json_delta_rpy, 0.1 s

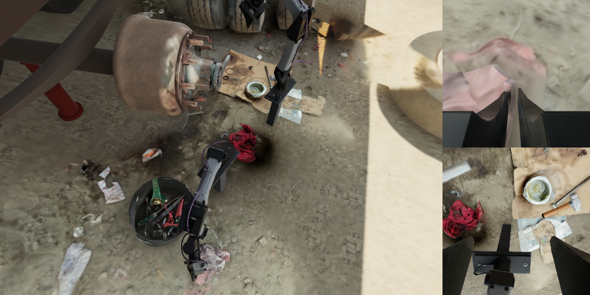R 269 -351 641, 46 0 -89, 2 -100 1, 87. L -201 783 47, -63 70 -34, 62 72 33, 10. Camera -335 738 1387, 31 -41 -86, -80 -60 0

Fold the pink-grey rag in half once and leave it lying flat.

{"left": {"rotation": {"roll": 0.0, "pitch": 0.1, "yaw": -0.1}, "grip": 0.10}}
